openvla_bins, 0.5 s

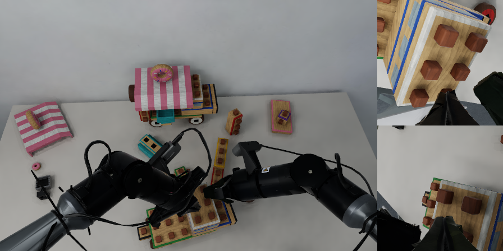R 47 145 624, -75 27 60, 62 1 78, 0. L 13 169 608, 50 43 75, 69 -73 -5, 0. Camera 800, 0 -54 -84

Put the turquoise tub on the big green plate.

129 128 128 128 128 128 0 129 129 128 128 128 128 0
